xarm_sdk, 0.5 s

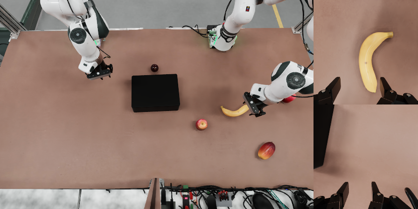R 364 -306 169, 0 1 -100, 31 -95 -1, 45. L 561 569 129, 1 1 -100, -95 -31 -1, 73. Camera 854 23 1043, -33 -1 -94, 0 100 -1
right.set_servo_cartesian([363.7, -306.2, 168.9, -179.7, -0.4, 18.1])
right.set_gripper_position(423)
left.set_servo_cartesian([561.0, 568.8, 129.3, -179.2, 0.3, -72.1])
left.set_gripper_position(696)

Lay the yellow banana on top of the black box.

right.set_servo_cartesian([363.7, -306.2, 169.0, -179.7, -0.3, 18.0])
right.set_gripper_position(421)
left.set_servo_cartesian([562.5, 569.3, 123.4, -179.9, -0.3, -71.9])
left.set_gripper_position(698)
